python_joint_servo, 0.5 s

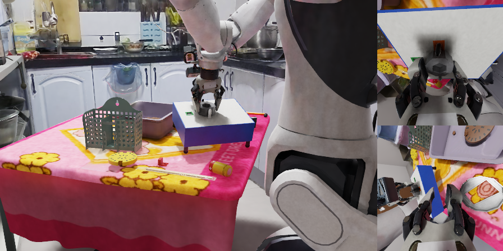R joints 30 -56 -78 -78 65 -35 31, 508 -215 182, 22 67 -71, 38 -73 -57, 26. L joints -5 -85 26 -91 -27 32 -42, 382 -63 137, 18 -18 -97, -68 -73 1, 61. Camera -159 890 395, 52 -81 -28, -84 -54 0
right.servo_j([0.516, -0.982, -1.355, -1.363, 1.134, -0.618, 0.538])
right.gripper.move(0.026)
left.servo_j([-0.094, -1.480, 0.446, -1.586, -0.472, 0.561, -0.730])
left.gripper.move(0.061)

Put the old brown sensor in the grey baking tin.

right.gripper.move(0.027)
left.servo_j([-0.116, -1.429, 0.493, -1.627, -0.272, 0.242, -0.605])
left.gripper.move(0.020)
